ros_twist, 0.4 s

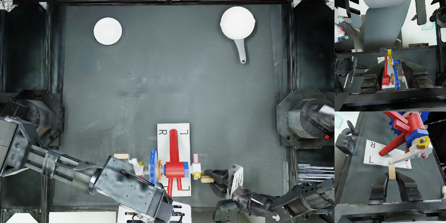R -181 -124 73, 28 76 -59, 90 0 43, 15. L -250 28 243, -49 2 -87, 2 100 1, 39. Camera -21 -3 832, 6 1 -100, 0 -100 -1

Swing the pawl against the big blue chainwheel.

right_twist: {linear: {x: 0.000, y: -0.002, z: 0.000}, angular: {x: 0.00, y: 0.00, z: 0.00}}
right_gripper: {position: 0.015}
left_twist: {linear: {x: 0.000, y: 0.000, z: 0.000}, angular: {x: 0.00, y: 0.00, z: 0.00}}
left_gripper: {position: 0.040}
